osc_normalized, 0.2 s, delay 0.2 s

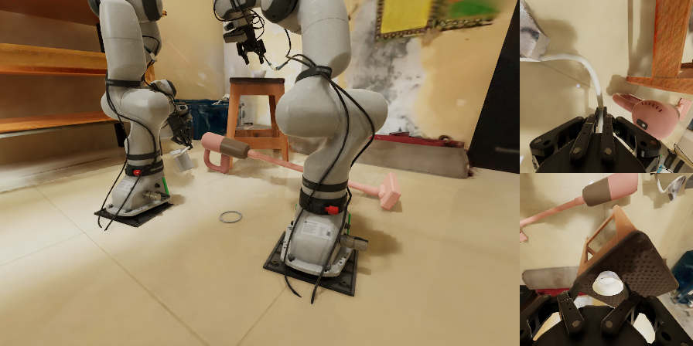R 566 142 521, 46 -9 -88, 25 97 4, 89. L 369 428 124, 4 -49 -87, 31 -82 48, 12. Camera -586 -405 415, 86 39 -34, 41 -91 0

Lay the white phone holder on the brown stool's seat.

[-0.123, -0.081, -0.065, 0.031, 0.048, -0.119, -1.00, 0.037, 0.046, 0.169, -0.026, 0.029, 0.054, 1.00]
